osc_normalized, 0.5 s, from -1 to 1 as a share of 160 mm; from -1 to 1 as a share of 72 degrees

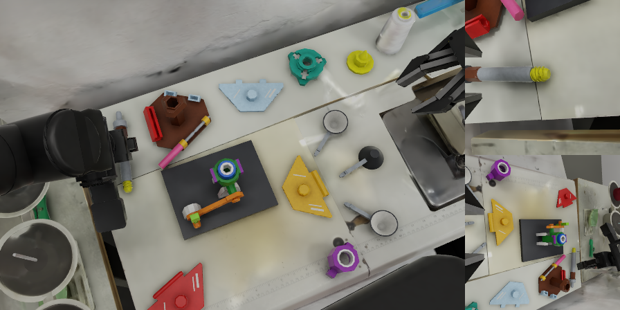R 318 -322 246, 6 70 -71, 100 -9 0, 43. L 496 137 65, 37 -8 -92, 20 98 0, 40. Camera 148 47 799, 32 -14 -94, -39 -92 0

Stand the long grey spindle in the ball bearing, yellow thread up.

[0.000, 0.002, 0.002, 0.000, 0.000, 0.000, 0.17, 0.027, -0.008, -0.113, 0.000, 0.000, 0.000, 0.23]
